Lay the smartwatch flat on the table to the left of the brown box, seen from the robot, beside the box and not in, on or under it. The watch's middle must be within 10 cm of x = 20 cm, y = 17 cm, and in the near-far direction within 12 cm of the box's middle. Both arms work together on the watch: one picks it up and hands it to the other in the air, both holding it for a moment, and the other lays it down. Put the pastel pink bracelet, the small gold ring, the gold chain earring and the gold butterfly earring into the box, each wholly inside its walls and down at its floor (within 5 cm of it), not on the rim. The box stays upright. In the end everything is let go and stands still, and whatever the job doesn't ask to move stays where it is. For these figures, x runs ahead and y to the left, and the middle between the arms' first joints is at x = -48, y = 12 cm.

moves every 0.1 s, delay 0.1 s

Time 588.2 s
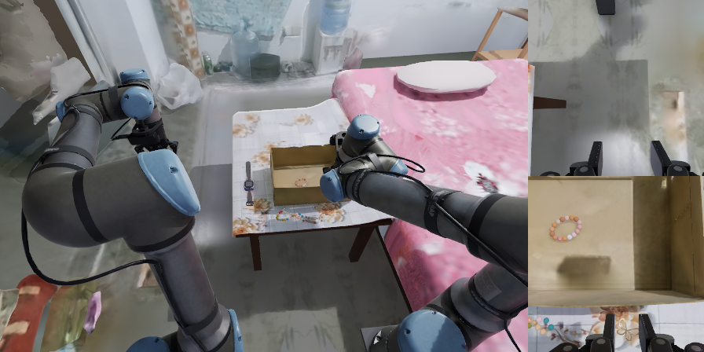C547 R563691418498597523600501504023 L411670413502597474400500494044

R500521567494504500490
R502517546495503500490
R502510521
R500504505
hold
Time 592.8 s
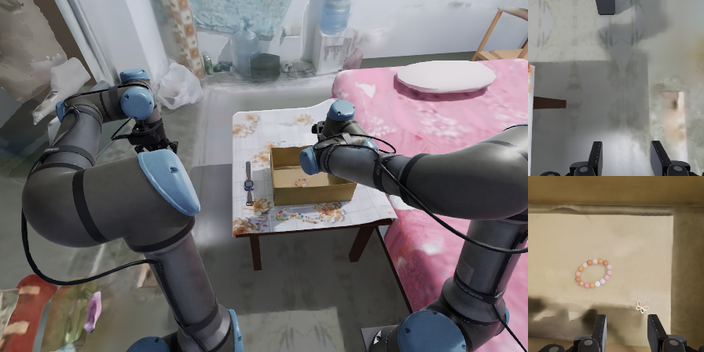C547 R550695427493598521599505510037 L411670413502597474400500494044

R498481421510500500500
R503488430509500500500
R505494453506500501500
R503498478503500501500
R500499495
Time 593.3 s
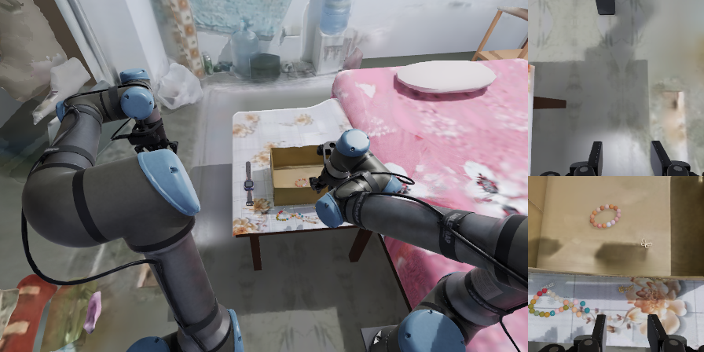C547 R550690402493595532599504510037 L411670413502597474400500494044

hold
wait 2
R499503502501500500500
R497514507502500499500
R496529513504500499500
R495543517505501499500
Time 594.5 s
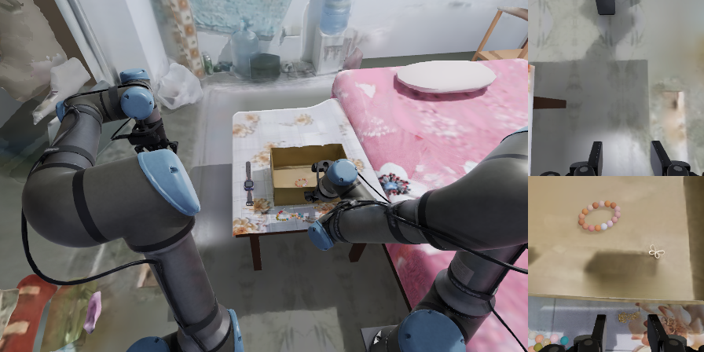C547 R548717410495590543600501509037 L411670413502597474400500494044

R504523502
R502511501
R501502500
hold
hold
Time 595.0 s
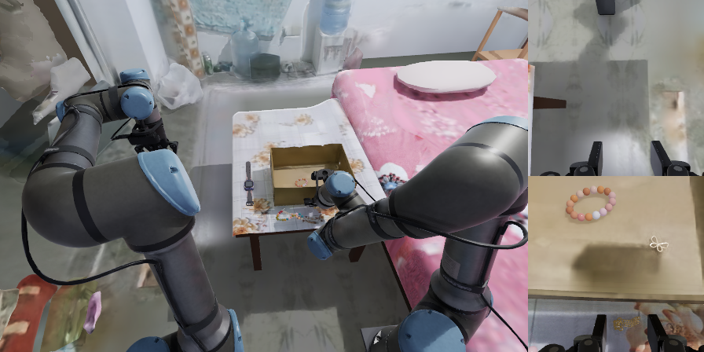C547 R549722410496589545600501508037 L411670413502597474400500494044

hold
R501502501
R500503501
R500504502
R499503502
R499503503
R499503502
R500503502
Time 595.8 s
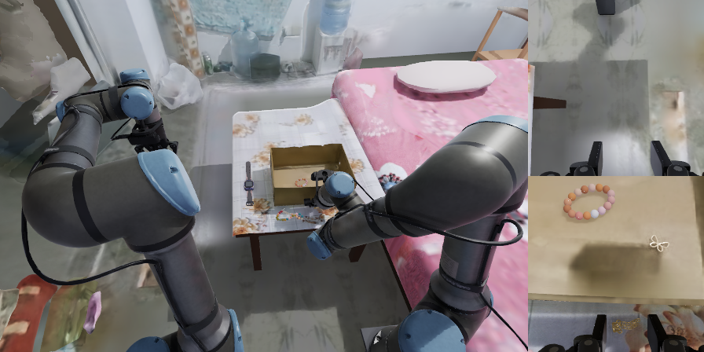C547 R549724411496589545600500508037 L411670413502597474400500494044

R500503502
R500503502
R499503502
R499503502
R499502502
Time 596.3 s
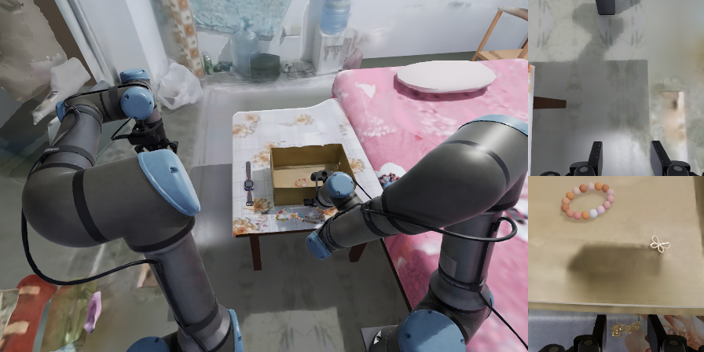C547 R549725412496589545600500508037 L411670413502597474400500494044

R499502502
R499502501
R500503502
R500502501
R500502501
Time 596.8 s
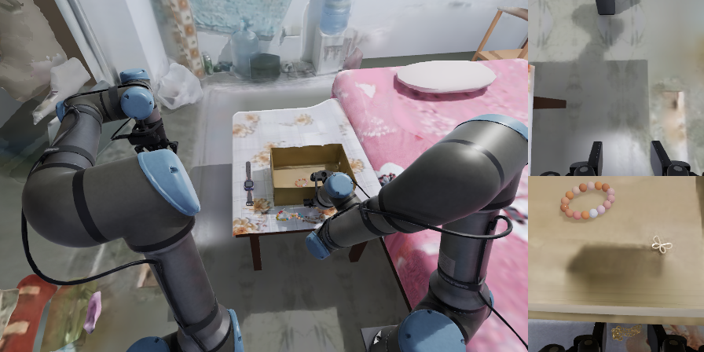C547 R549726412496589545600500508037 L411670413502597474400500494044

hold
hold
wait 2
R499500500501500500462
R499500500501500500462
R500500500500500499464
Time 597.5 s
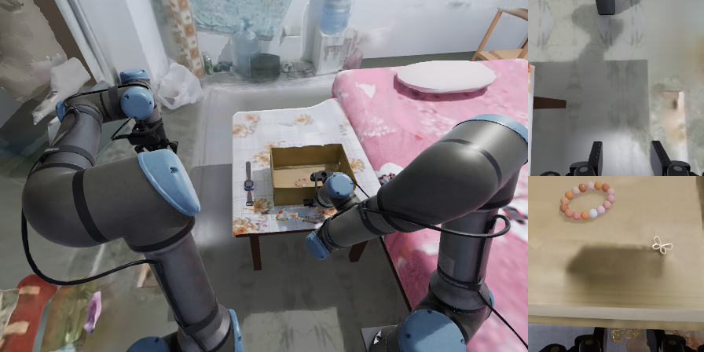C547 R549726412496589545600501508031 L411670413502597474400500494044

R501500500500500499473
R501500500500500500473
R501500500500500500473
hold
hold
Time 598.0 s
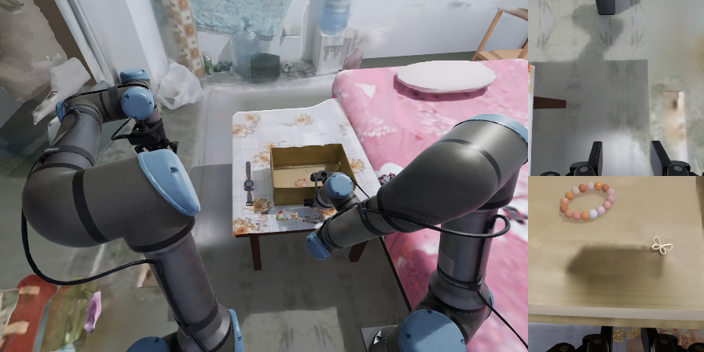C547 R549726412496589545600500508027 L411670413502597474400500494044

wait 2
R500498498
R500496497
R500496498
R500497500
hold
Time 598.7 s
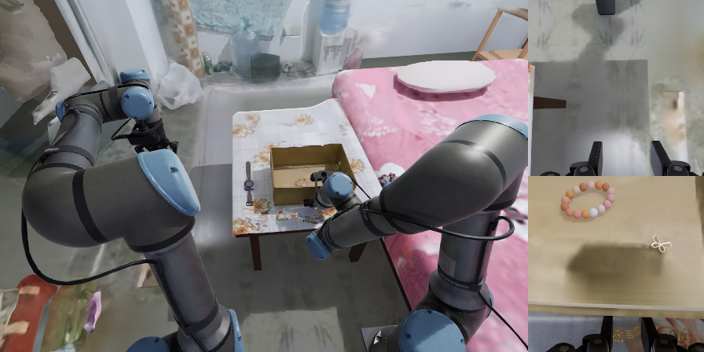C547 R549725412496589545600500508027 L411670413502597474400500494044

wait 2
R499495500
R498485499
R497471497498500500490
R497457495496500500490
R498448491495500500490
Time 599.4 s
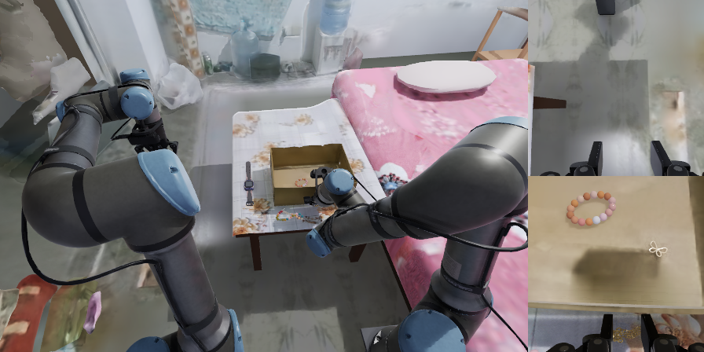C547 R548717411497590543600500508027 L411670413502597474400500494044

R501443486496500500490
R504443482496500500490
R506447480496500500490
R506457482497500500490
R505472488
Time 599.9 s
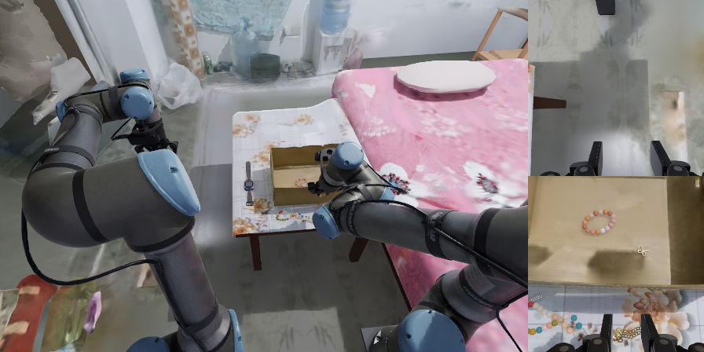C547 R550695404497593537600500508027 L411670413502597474400500494044

R501488494
R500497499
hold
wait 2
R498500508499500499490
R494501529498500498490
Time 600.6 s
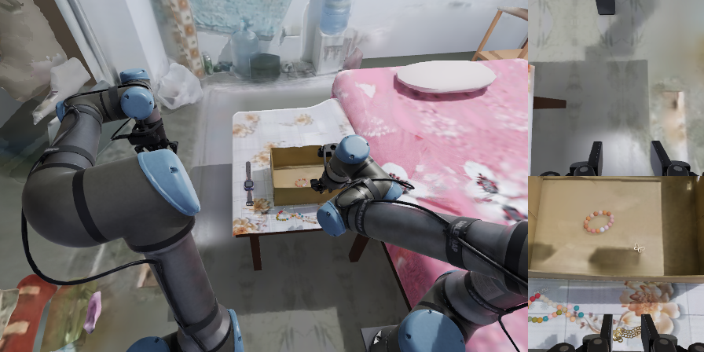C547 R551690402497593537600500508027 L411670413502597474400500494044

R491505556497501497490
R492512576497501496490
R496520582496501496490
R500524574496501496490
R503521551497501498490
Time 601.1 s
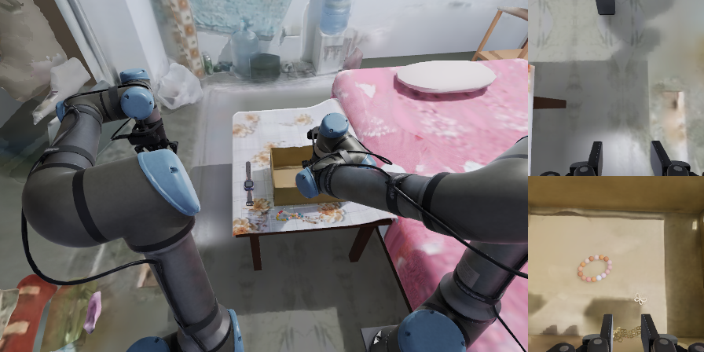C547 R548694430502595533600495507027 L411670413502597474400500494044

R502512524
R501504506
hold
hold
hold
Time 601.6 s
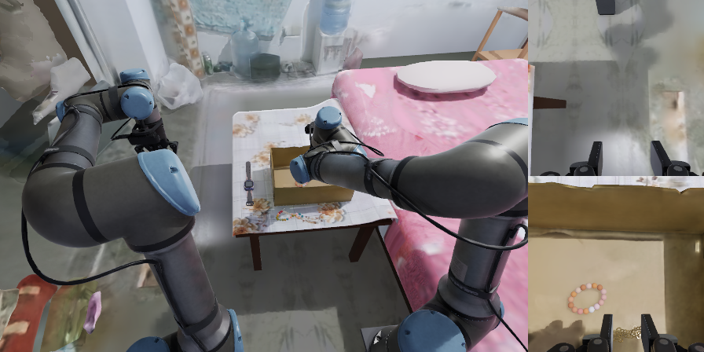C547 R549698439503595531600494507027 L411670413502597474400500494044

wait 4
R500516503498500500490
R502552510492499502490
R505585515487499504490
R507581513487499505490
R504545506493500503490
R502512501
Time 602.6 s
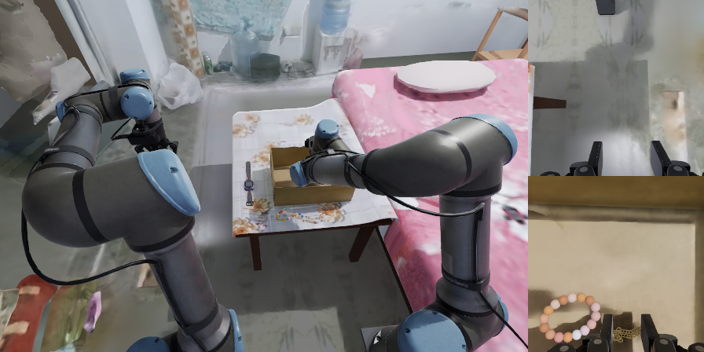C547 R550723443499598518600500508026 L411670413502597474400500494044

hold
hold
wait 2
R500498500500500500514
R500496501500500500511
R500497500500500500511
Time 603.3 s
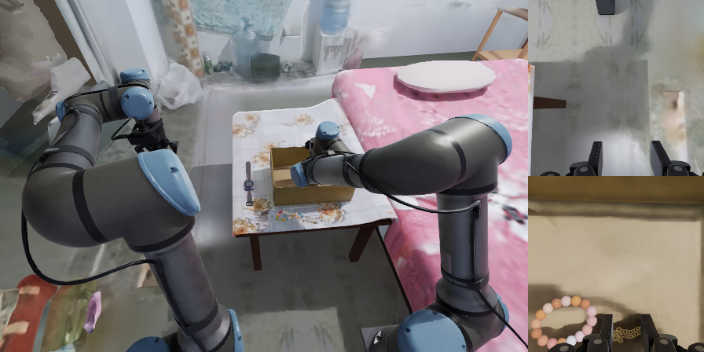C547 R550724443498599517600500508030 L411670413502597474400500494044

R500498501
hold
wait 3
R491489496501495497500
R468462484505485491500
R443429467509472483500
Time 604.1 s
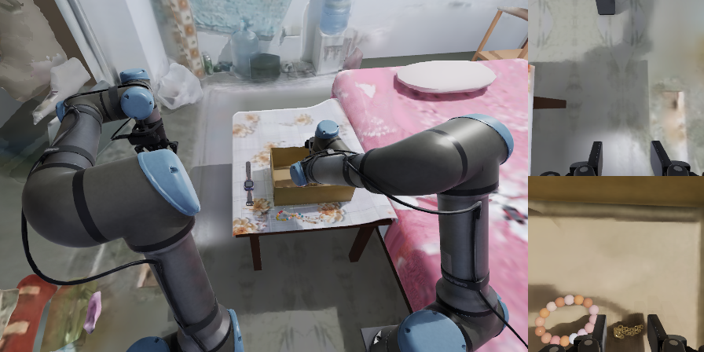C547 R549721443500598518599498512037 L411670413502597474400500494044

R431408454512464479500
R438410452512465479500
R458435463509475485500
R480469480505488493500
R496493494501497498500
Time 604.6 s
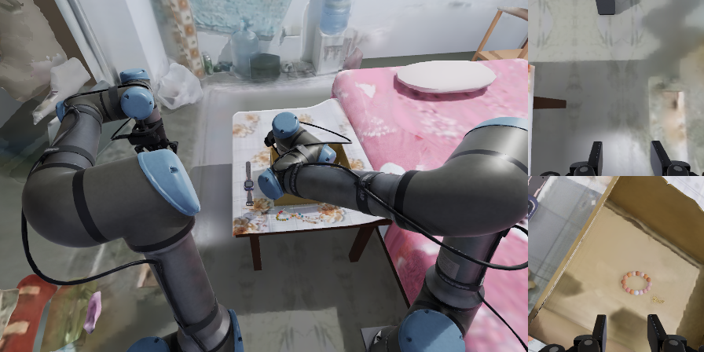C547 R523687425514592537579467551037 L411670413502597474400500494044

hold
hold
hold
hold
R493501497501498500500
R475505488505493498500
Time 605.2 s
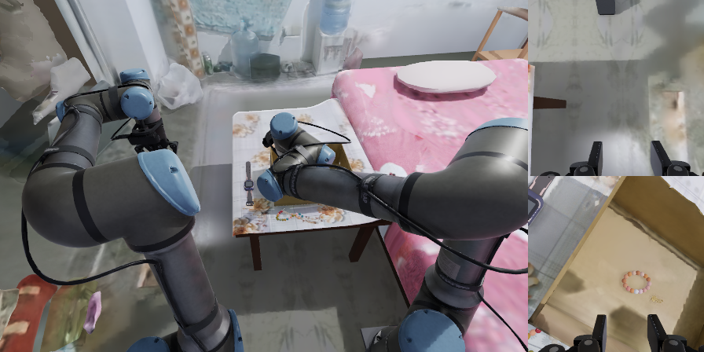C547 R523687425514592537579467551037 L411670413502597474400500494044

R451508474510487497500
R431510459515481496500
R421508445518477496500
R420506434520476497500
R428502429520477499500
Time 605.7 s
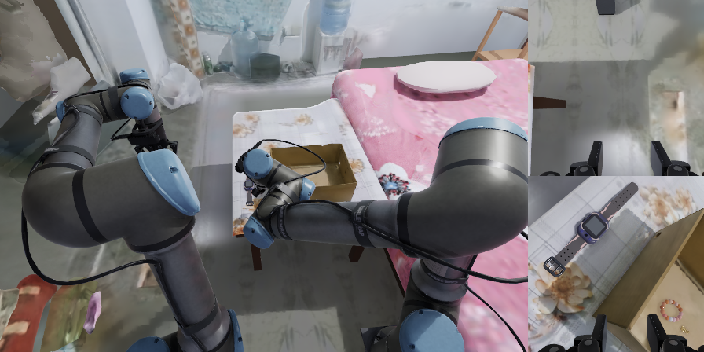C547 R498690409507582557563452561037 L411670413502597474400500494044

R441499433518479501500
R457497443514483502500
R474497462509489501500
R489498482504496501500
R497499496
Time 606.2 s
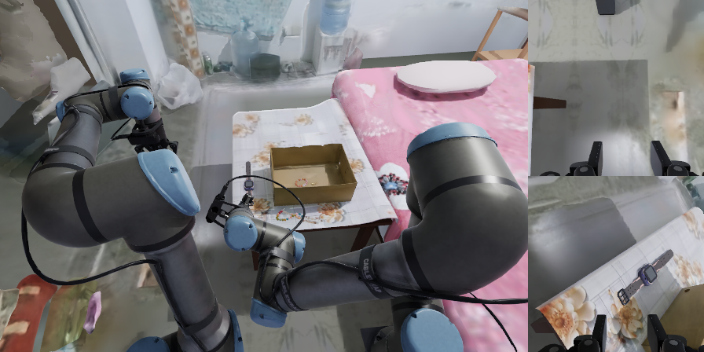C547 R476690384489567574546438563037 L411670413502597474400500494044

hold
hold
hold
R503510499502498496500
R512535494506494486500
R526566487512488472500
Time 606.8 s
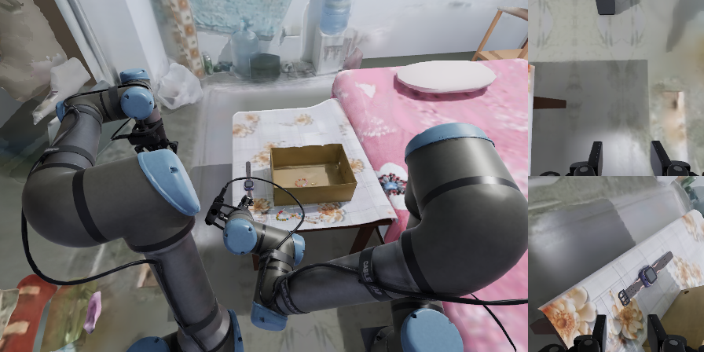C547 R476692384490566575544436563037 L411670413502597474400500494044

R542584482518482460500
R555581481522478453500
R561563483524476451500
R558541486523477454500
R546521490520480462500
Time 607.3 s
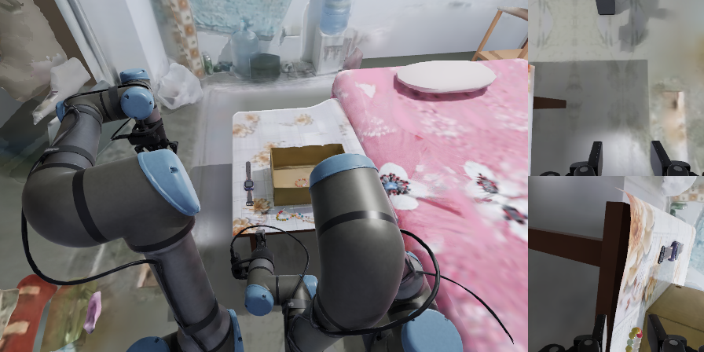C547 R500725376500540592468413538037 L411670413502597474400500494044

R529508494513487475500
R513502497506494489500
R503500499502499497500
hold
hold
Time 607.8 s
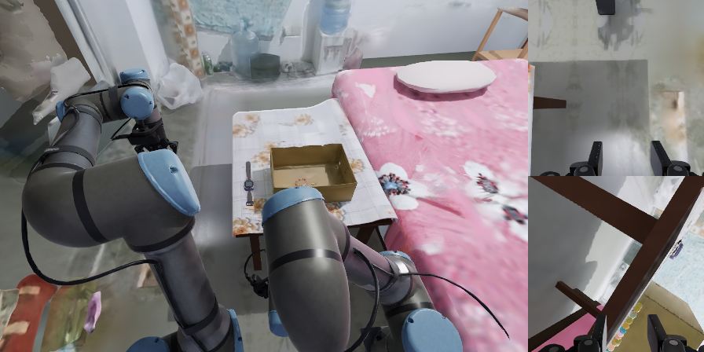C547 R507726374498529596446419523037 L411670413502597474400500494044

hold
hold
R485501499
R456501497
R443500496
R462499497
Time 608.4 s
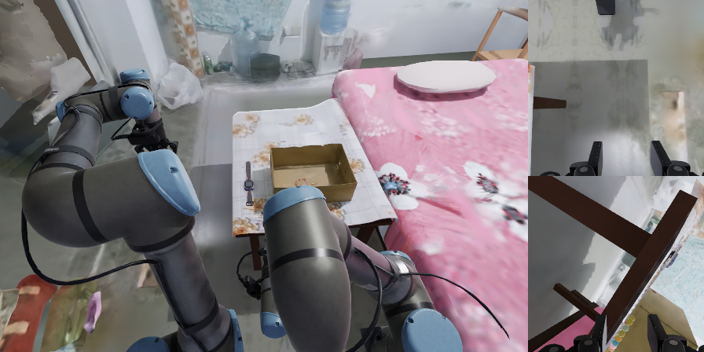C547 R498727374497529596446419523037 L411670413502597474400500494044

R490499500
hold
hold
hold
hold
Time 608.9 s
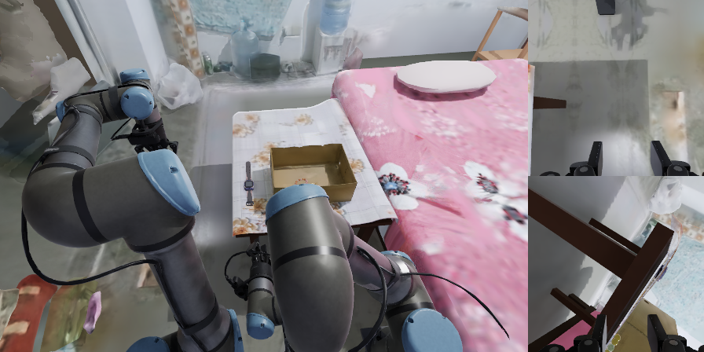C547 R492726373498529596446419523037 L411670413502597474400500494044

R502499501498501501500
R508497504492505503500
R516494508485510505500
R524490509478515508500
R530485506474518510500
R533480500472519512500
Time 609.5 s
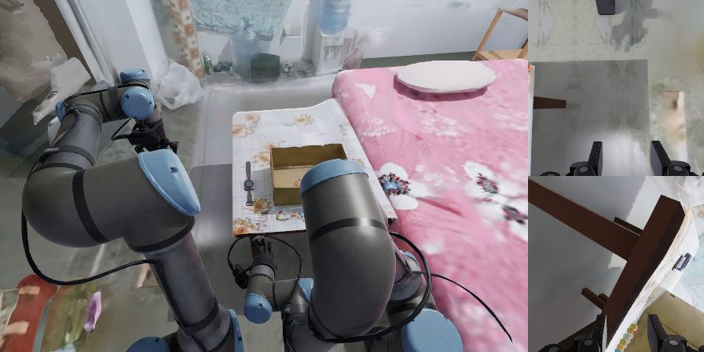C547 R498724376507547588457422545037 L411670413502597474400500494044

R534477494473518513500
R530476490476515513500
R525478489481512511500
R515485491488507507500
R507493495495503503500
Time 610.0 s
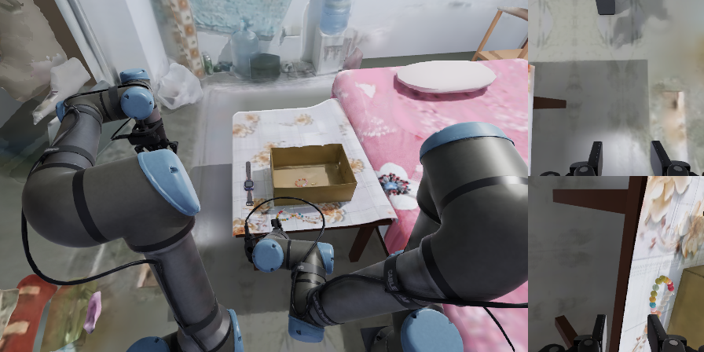C547 R513713372513579560486441580037 L411670413502597474400500494044

R501499498
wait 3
R497501501498501500500
R487504504494504501500
R474508508489508502500
R461513514484511504500
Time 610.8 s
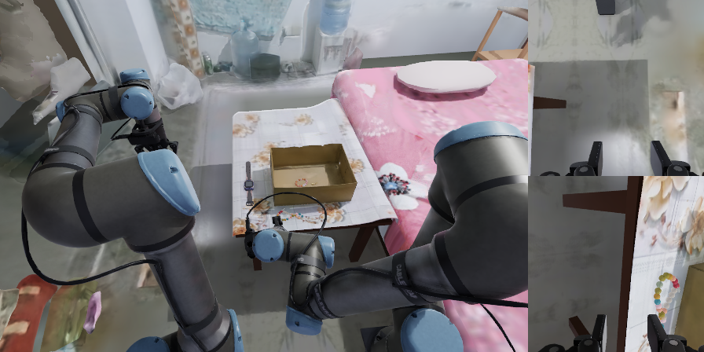C547 R510714373514582556490445583037 L411670413502597474400500494044

R452515521480513506500
R447515530477515508500
R446514537476516510500
R449513543477515511500
R455511545480514511500
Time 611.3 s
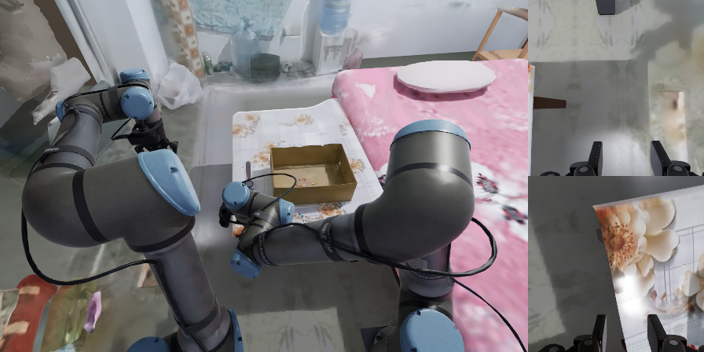C547 R486720387511598519517479596037 L411670413502597474400500494044

R464508544483512510500
R474505537487510509500
R485504525491506506500
R493503511496503503500
R499502503
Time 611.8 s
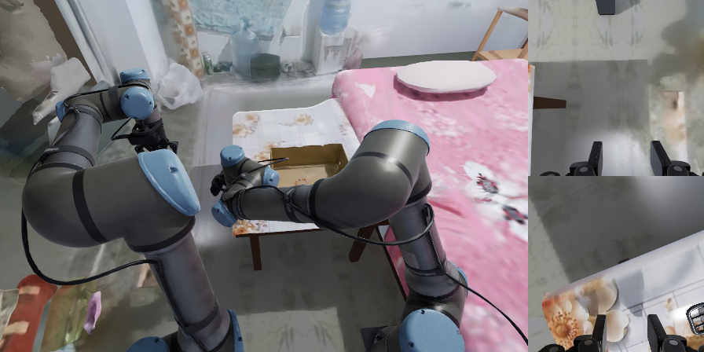C547 R475722401500600501531500595037 L411670413502597474400500494044

hold
hold
hold
R500502500500500500488
R500503500500500500488
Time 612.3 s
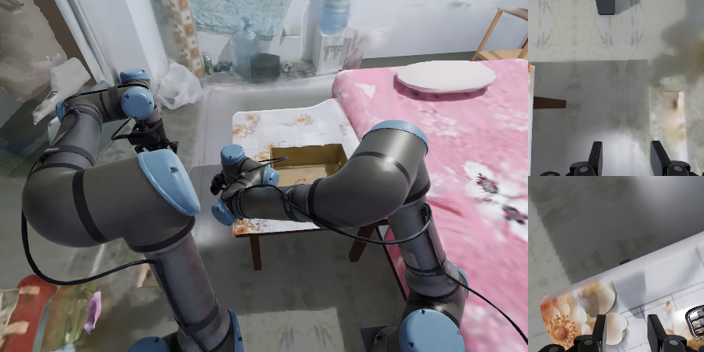C547 R475722401500600500532500595037 L411670413502597474400500494044

R500505500500500500489
R500505500
R500505500
R500504500
R500505500
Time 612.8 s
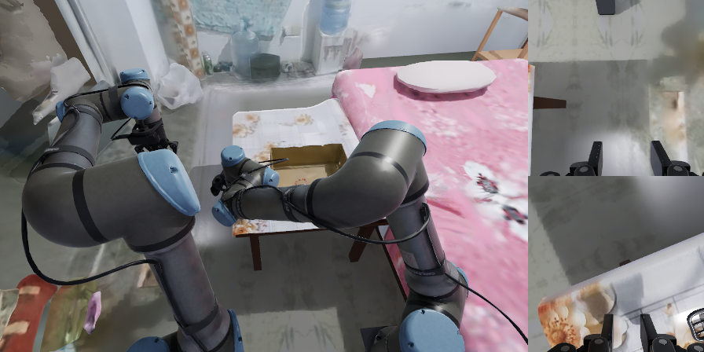C547 R475724401500600500532500595025 L411670413502597474400500494044

R500504500
R500504500
R500504500
R500504500
R501504499
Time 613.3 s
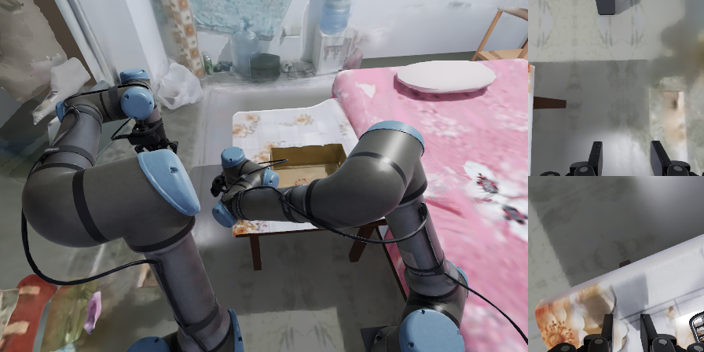C547 R475725401500600500532500595025 L411670413502597474400500494044

R501504499
R500504500
R499504500
R500503500
R500502500
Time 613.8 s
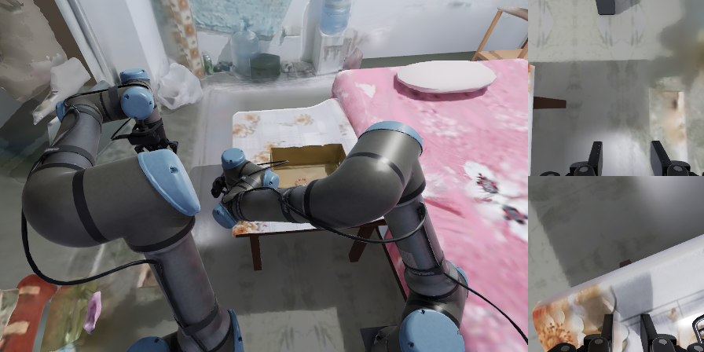C547 R475726401500600500532500595025 L411670413502597474400500494044

hold
hold
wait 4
R500500500500500500474
R500500500500500500474
R500500500500500500476
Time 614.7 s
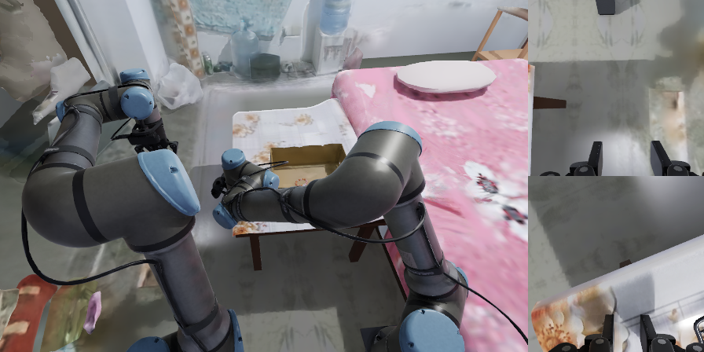C547 R475727401500600500532500595017 L411670413502597474400500494044

R500500500500500500490
R500500500500500500490
R500500500500500500490
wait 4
R500498500
R500495500
R500495500
R499495500
R499497501
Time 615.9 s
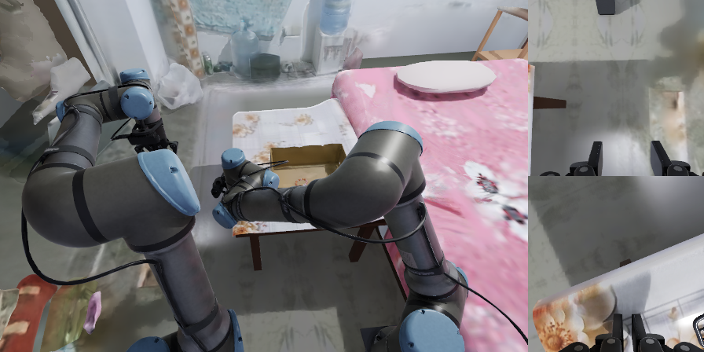C547 R475726401500600500532500595010 L411670413502597474400500494044

R499497500
R500498500
hold
hold
hold
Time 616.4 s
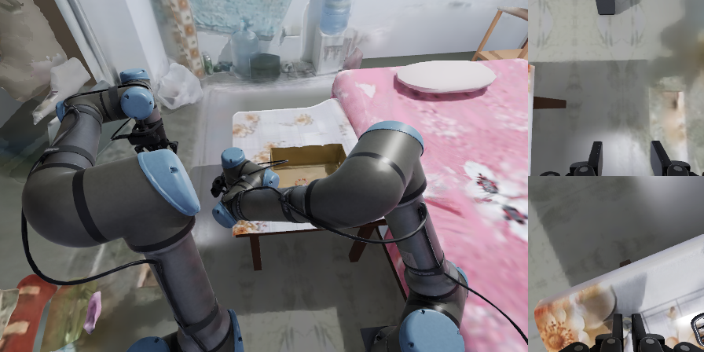C547 R475726401500600500532500595010 L411670413502597474400500494044

hold
R506487506
R521455519
R543414533
R561388536
R567390528
R552421516
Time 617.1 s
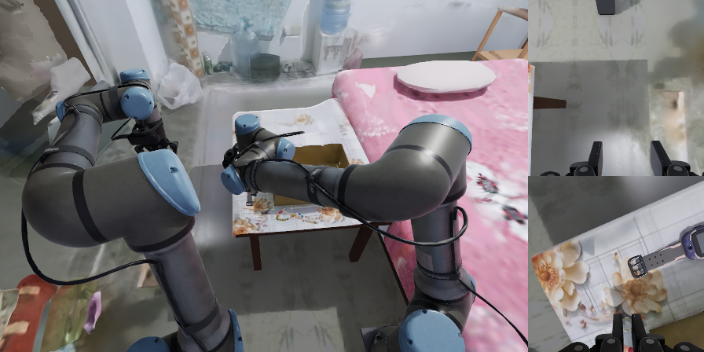C547 R494691412500600500532500595010 L411670413502597474400500494044

R526462507
R506490502
hold
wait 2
R510510510
R539535535
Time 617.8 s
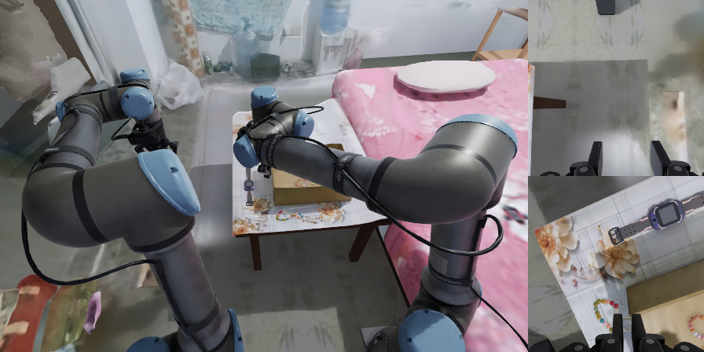C547 R501681414500600500532500595010 L411670413502597474400500494044

R581567562
R619592574
R587565547
R591563536
R589558527
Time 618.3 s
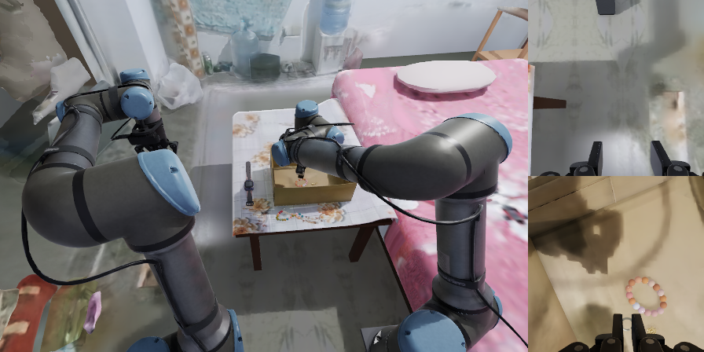C547 R536708437500600500532500595010 L411670413502597474400500494044

R595561525
R545530509
R512509501
hold
hold
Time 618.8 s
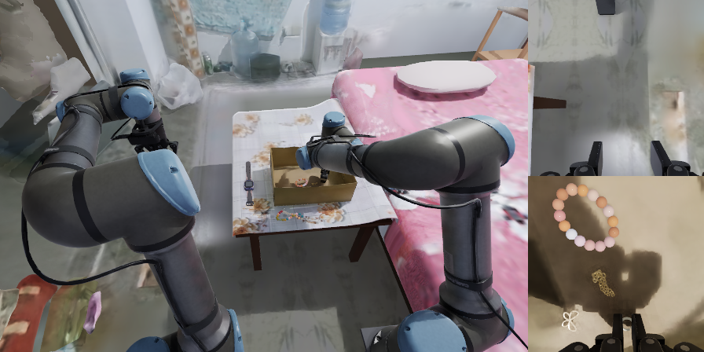C547 R561724443500600500532500595010 L411670413502597474400500494044

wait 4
R500499500500500500540
R500497500500500500540
R500497500500500500540
R500497500500500500540
R499497501500500500540
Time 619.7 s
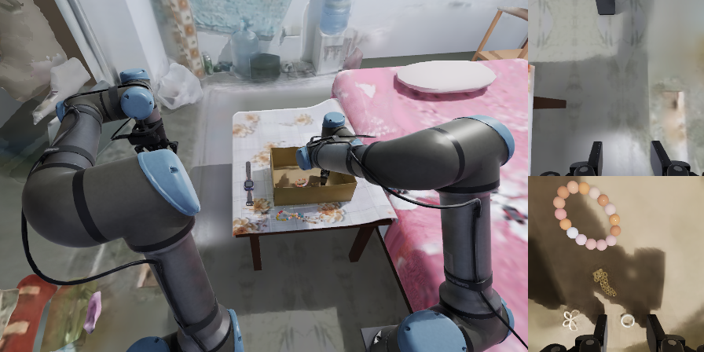C547 R561724443500600500532500595042 L411670413502597474400500494044

R499497501500500500538
R499498501500500500524
R500499500500500500512
hold
hold
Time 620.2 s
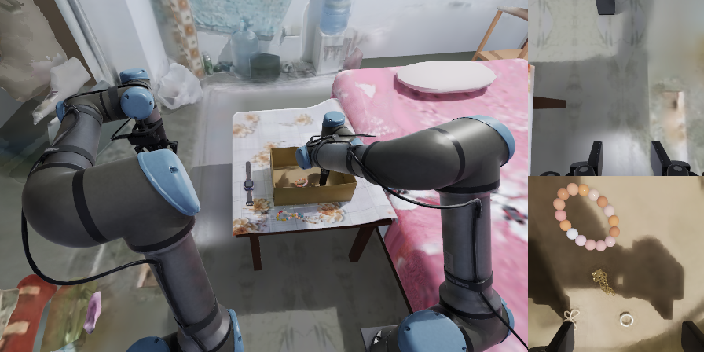C547 R561724443500600500532500595087 L411670413502597474400500494044

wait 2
R501489501
R506461503
R513424503
R520396498
R524389490
R524399484
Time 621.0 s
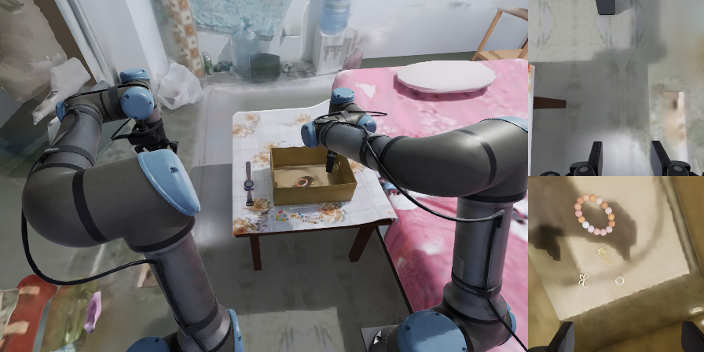C547 R566691442500600499532501595087 L411670413502597474400500494044

R518430486
R508467492
R502493498
hold
hold
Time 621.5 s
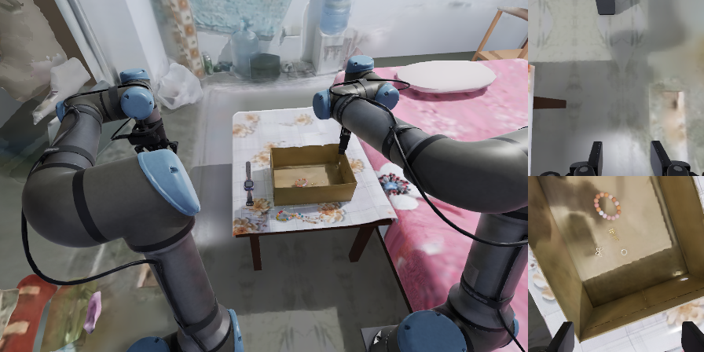C547 R571673439500600500532500595087 L411670413502597474400500494044

hold
hold
hold
hold
hold
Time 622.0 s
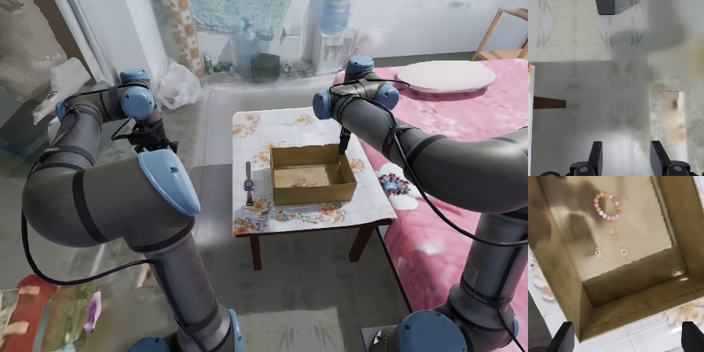C547 R571674439500600500532500595087 L411670413502597474400500494044

hold
hold
hold
hold
hold
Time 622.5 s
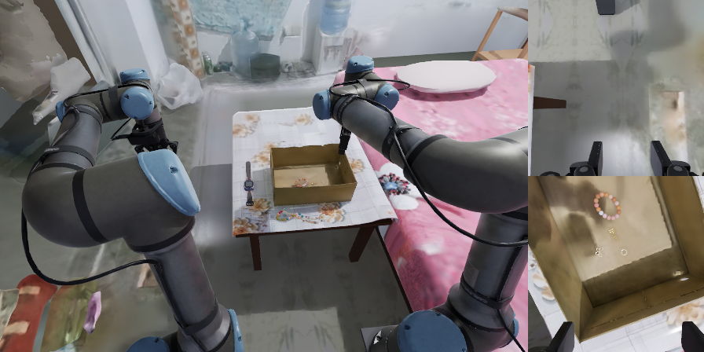C547 R571674439500600500532500595087 L411670413502597474400500494044

done
